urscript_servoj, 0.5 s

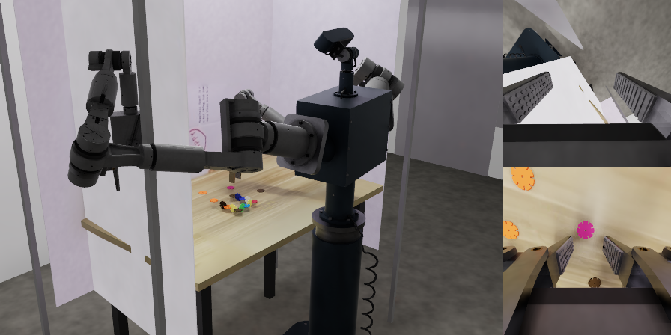R joints -50 93 99 -85 12 117 4, 534 -244 48, 8 1 -100, 18 -98 0, 43. L joints 21 13 -56 -106 70 -111 -8, 278 505 311, 1 0 -100, 66 75 0, 81. Camera -717 1386 840, 55 -76 -34, -81 -58 0
servoj([-0.8687, 1.6152, 1.7358, -1.4886, 0.2157, 2.0379, 0.0665]) # right
rq_move(118) # right
servoj([0.3643, 0.2345, -0.9718, -1.8435, 1.2214, -1.9412, -0.1368]) # left
rq_move(0) # left

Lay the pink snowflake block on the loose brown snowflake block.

servoj([-0.8397, 1.6258, 1.7315, -1.3565, 0.2001, 1.9384, 0.0463]) # right
rq_move(114) # right
